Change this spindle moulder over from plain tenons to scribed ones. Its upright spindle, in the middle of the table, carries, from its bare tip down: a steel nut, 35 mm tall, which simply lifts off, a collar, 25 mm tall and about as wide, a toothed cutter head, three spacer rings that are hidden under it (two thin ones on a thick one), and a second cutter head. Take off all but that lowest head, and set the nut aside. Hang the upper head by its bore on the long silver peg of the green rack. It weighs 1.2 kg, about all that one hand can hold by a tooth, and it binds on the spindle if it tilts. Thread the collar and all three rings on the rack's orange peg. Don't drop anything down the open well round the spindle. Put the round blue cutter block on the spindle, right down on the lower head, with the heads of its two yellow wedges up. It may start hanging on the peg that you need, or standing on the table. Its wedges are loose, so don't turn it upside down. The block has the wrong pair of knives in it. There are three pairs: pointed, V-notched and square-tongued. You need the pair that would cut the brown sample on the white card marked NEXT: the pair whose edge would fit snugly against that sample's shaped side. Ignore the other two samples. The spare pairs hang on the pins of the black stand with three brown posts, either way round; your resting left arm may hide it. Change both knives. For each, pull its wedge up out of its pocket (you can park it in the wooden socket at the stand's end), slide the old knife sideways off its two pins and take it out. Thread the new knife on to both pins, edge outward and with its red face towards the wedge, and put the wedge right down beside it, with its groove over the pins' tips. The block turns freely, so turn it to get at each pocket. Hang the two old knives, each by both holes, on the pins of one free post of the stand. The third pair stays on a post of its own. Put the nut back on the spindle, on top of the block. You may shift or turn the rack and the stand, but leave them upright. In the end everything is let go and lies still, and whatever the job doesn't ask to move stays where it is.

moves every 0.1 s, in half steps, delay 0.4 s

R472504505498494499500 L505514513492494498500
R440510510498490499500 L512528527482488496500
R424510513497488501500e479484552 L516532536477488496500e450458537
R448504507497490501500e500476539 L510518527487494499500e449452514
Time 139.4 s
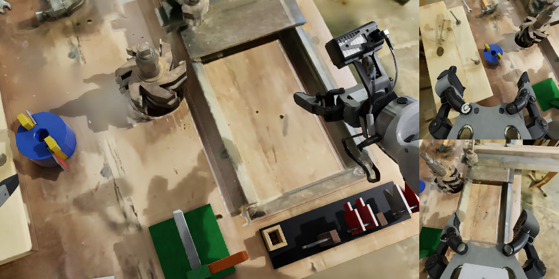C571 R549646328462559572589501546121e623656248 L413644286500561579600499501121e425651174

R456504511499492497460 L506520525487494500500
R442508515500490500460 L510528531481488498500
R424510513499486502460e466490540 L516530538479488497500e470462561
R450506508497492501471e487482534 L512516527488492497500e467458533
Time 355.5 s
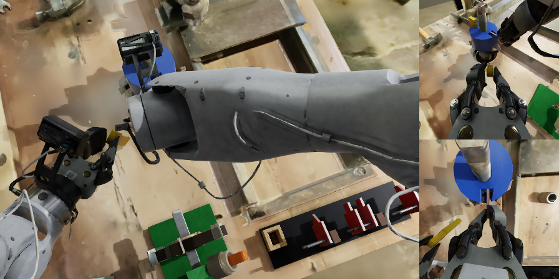C571 R479674332484585550595500531005e555580281 L458667309543538582589500454013e431566235

R489500495
R487502494500504500496
R491502496e485498489
R493500497e489494491
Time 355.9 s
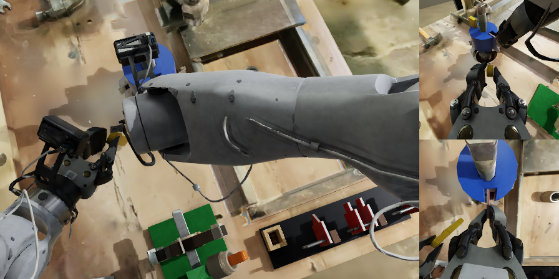C571 R477674331484585550596500530005e552579279 L458667309543538582589500454013e431566235

R496500498
hold
hold
hold
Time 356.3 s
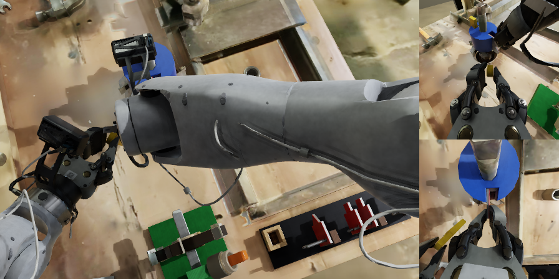C571 R476674330486585550596500527005e550580278 L458667309543538582589500454013e431566235

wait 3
R500500500499500502514
R500500500499500502512
R502500501500500500509
hold
R508474486
R512448473
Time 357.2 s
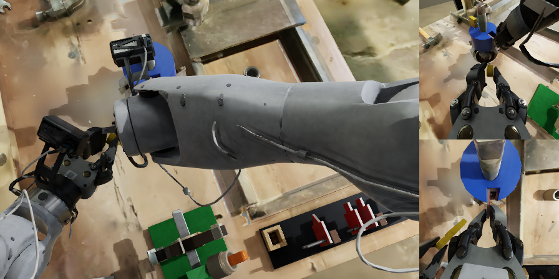C571 R476674330485585550596501527011e549579277 L458667309543538582589500454013e431566235

R507448479
R514450504506484505500e530444487
R524448520509470509500e550434492
R539450535513468510500
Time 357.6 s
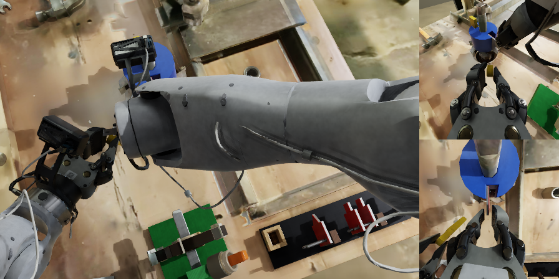C571 R477672328486586550596500527016e551577277 L458667309543538582589500454013e431566235

R538462537513470510500
R540480534511470509500 L507474514496488500490
R535488534510472511500 L513450530493474501490
R529496524506484507500 L522448528497482501490
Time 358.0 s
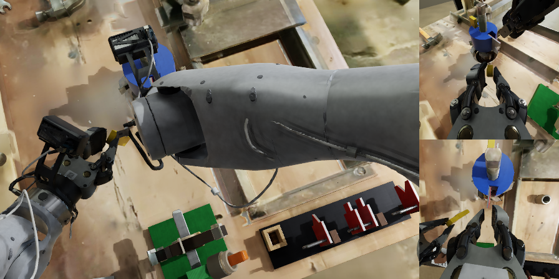C571 R478662328474582550591504541016e558567276 L458667309543538582589500454013e431566235

R527504523506482507500 L523448526496482500490
R523506526511474509500 L516444532491474500490e512456473
R530510527508484506500 L522446528498484499490e508466477
R529518524506482507500 L524448529498482499490
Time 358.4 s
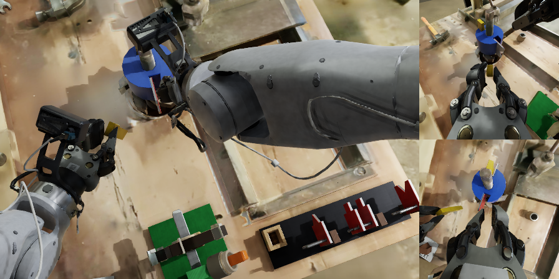C571 R484658334457576549580506560016e569562277 L458662312533541585593499464013e433561233

R525520527508474510500 L520448533493472501490
R530520527506484507500 L527452528497484501490
R531522529507484508500 L531462534496484500490
R527524532512474512500 L528468544490472502490
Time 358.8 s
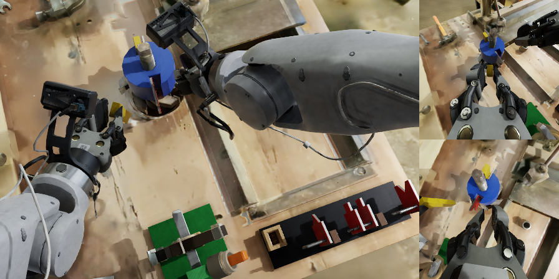C571 R488658338445570546569507572016e575563279 L461653317519545587598498480013e436553229

R542536543512472512500 L550464560493470501490e539504526
R539534540510474511500e532556526 L552478559493474501490e536516536
R530524531506486507500 L541492541496484498490
R523516526506490507500 L533496533498488499490
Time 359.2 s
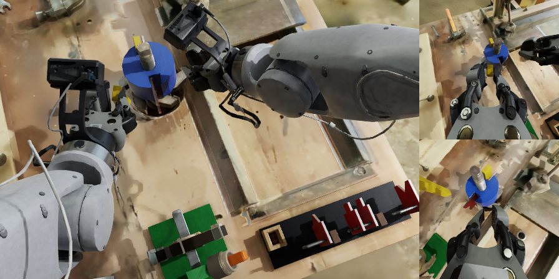C571 R490661341434564540557506582016e580567282 L463648321505550586600498495013e440549228

R517510521507486508500 L525502531496484500490
R520514523506488505500 L530502531496488500490
R518512519505490504500 L523500526497490501490
R513508515505492504500 L517500521497492501490
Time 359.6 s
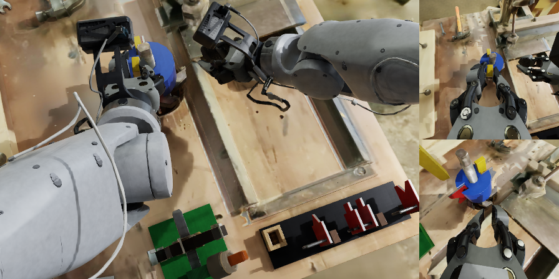C571 R497666348423555531539504592016e585576287 L471642332488554583599499515013e448551234

R509506509 L514506513
R505504504 L508512506
L504514502500498500490
L503512503
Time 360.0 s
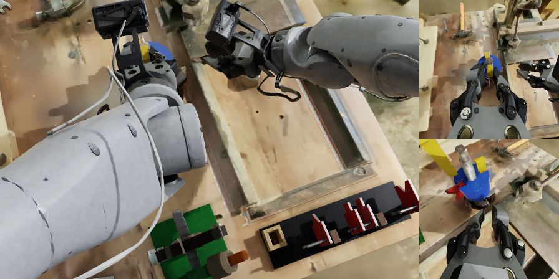C571 R499668351418550526531501595016e586581288 L475643338480556580597500525013e454554239

L503512503
L503512503
L504506502
hold
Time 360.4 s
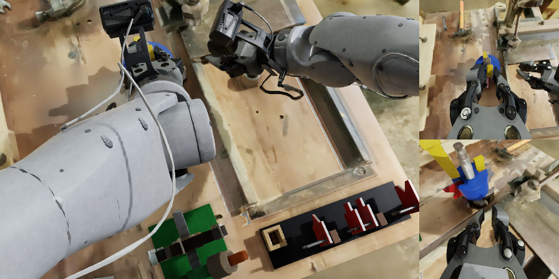C571 R500668352417550526530500595016e586583289 L476645339478557579597500526013e456555240

hold
hold
L502502501498500499490
L500504500495498498490
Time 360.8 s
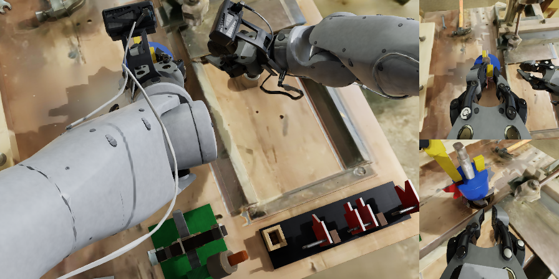C571 R500668352417550526530500595016e586583289 L476647339478557579596500526013e456557241

L500506500494500499490
L500506500494500499490
L500508500
L499508502
L500512500
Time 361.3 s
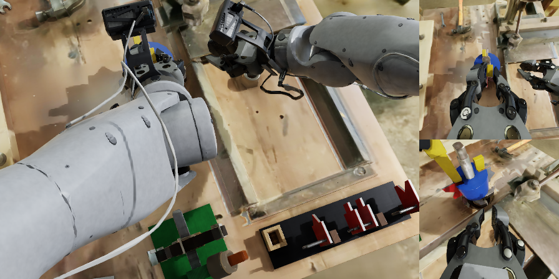C571 R500668352417550526530500595016e586583289 L476647339478559578596500527013e456557242

L500514500
L500514500
L500514500
L502512501
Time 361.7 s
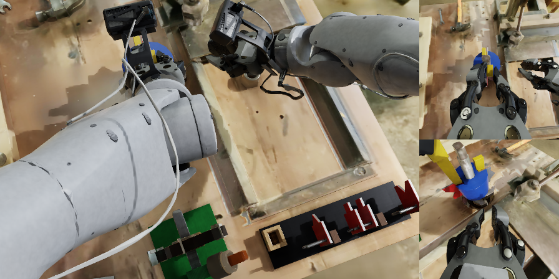C571 R500668352417550526530500595016e586583289 L476649339478561576596500527013e456557242

L502514501
L502514501
L503514499
L502512501
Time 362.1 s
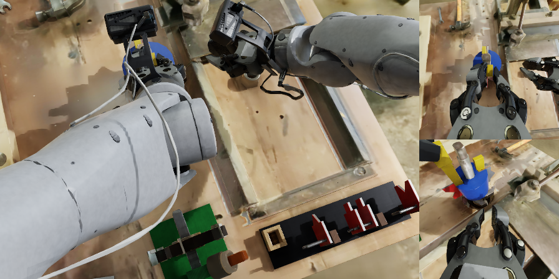C571 R500668352417550526530500595016e586583289 L476651339478561576596500527013e456559243

L500514500
L500514500
L501514498
L502512501
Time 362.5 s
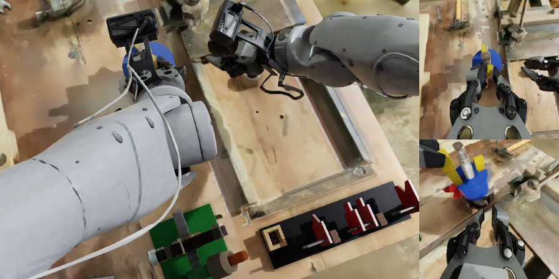C571 R500668352417550526530500595016e586583289 L476654339478561577596500527013e456560244

L502514501
L500514500
L500514500
L500512500
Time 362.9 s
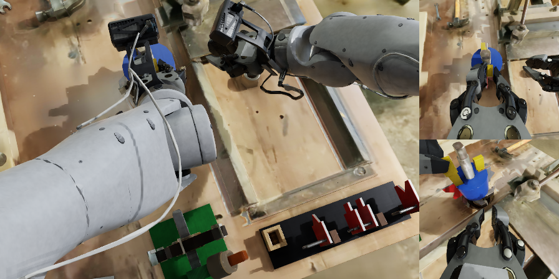C571 R500668352417550526530500595016e586583289 L476656339478561577596500527013e456562245

L502512501
L502514501
L500514500e491514505
L500514500e491514505
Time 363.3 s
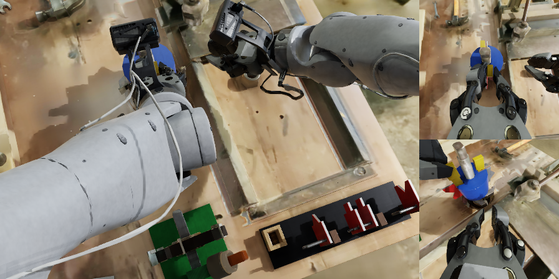C571 R500668352417550526530500595016e586583289 L476659339478561576596500527013e457564246

L500512500
L502512501
L502512501
L502512501
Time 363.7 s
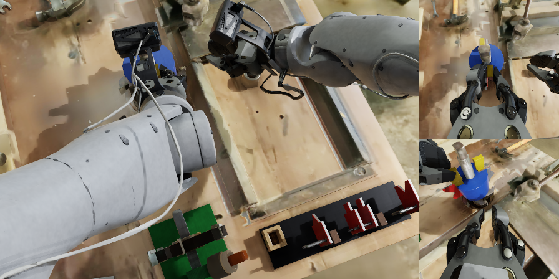C571 R500668352417550526530500595016e586583289 L476661339478561576596500527013e456566247

L500508500
L500504500
L501504498
L501504498
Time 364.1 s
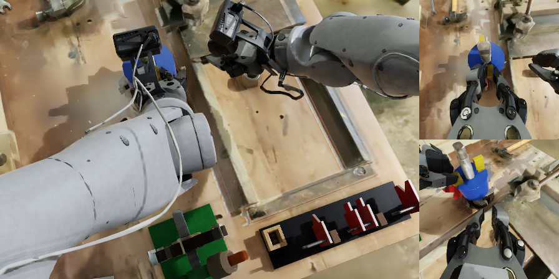C571 R500668352417550526530500595016e586583289 L476664339478561576596500527013e456567247

L501504498
L501504498
L501504498
L501504498
L501502498500500500518
L501500498500500500518
L486500498504514500515
L472498498508530502500
L460498497505532502500
L468496498501532503500
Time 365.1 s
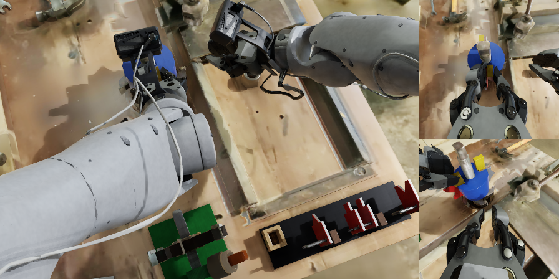C571 R500668352417550526530500595016e586583289 L476664339478560577596500527020e455568247

L469496501501532503500
L468494503501532503500e460496482
L467496505501532503500e459502484
L469494510502530501500
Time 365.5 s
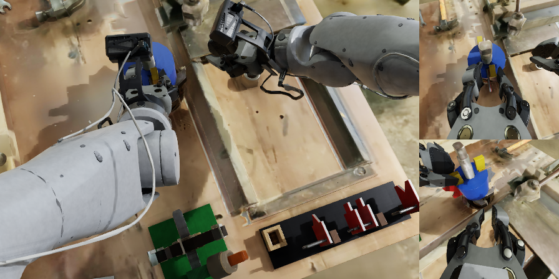C571 R500668352417550526530500595016e586583289 L474665339496558582600499506029e450566245

L470496513502530501500
L472498514501532503500
L471498515501532503500
L472498518502532501500
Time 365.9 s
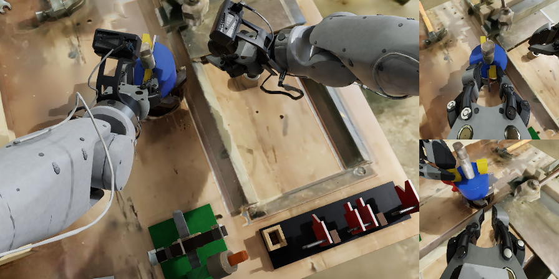C571 R500668352417550526530500595016e586583289 L471664339517557580598499480030e444565242

L476496520502528501500e475534502
L478498519501522503500e479534503
L484496517502518501500
L485496518502518501500
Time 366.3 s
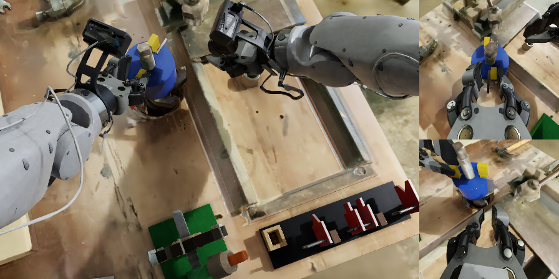C571 R500668352417550526530500595016e586583289 L468664341537557573589499455030e440569242

L485496519502520501500
L486496520504520502500
L489496515504510502500
L492496512
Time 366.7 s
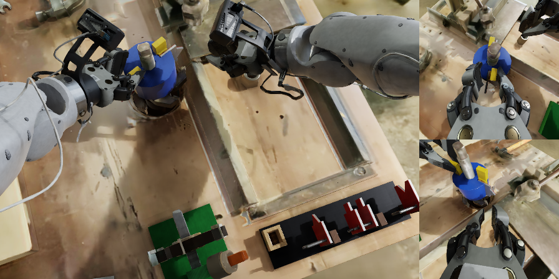C571 R500668352417550526530500595016e586583289 L466665343550558564579499439031e437575243

L497496507
L498496505
L498496504
L498496504
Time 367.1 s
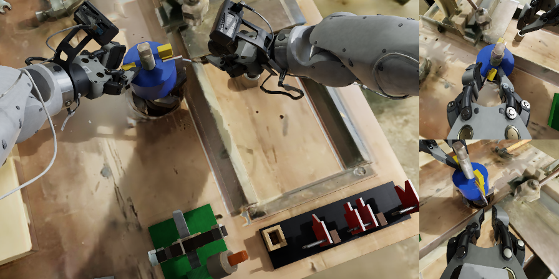C571 R500668352417550526530500595016e586583289 L464664345557558559572499431031e437580245

L498496504
L499496502
hold
hold
hold
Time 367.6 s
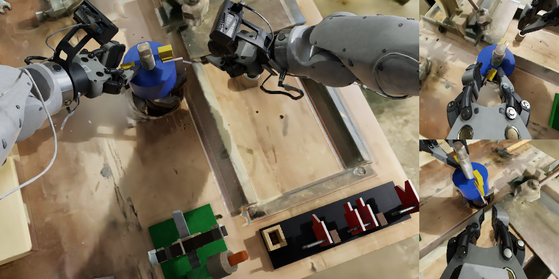C571 R500668352417550526530500595016e586583289 L464664345556558559572500431031e437580245

hold
hold
hold
hold
